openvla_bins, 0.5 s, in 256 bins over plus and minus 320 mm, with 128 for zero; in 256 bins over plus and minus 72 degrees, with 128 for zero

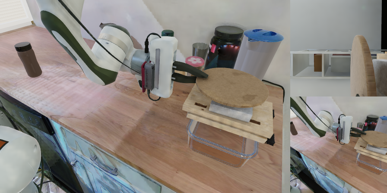R 162 -55 522, 88 28 -38, 1 79 61, 9. Camera 468, -1 -79 -62

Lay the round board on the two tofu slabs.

136 138 137 128 128 128 0
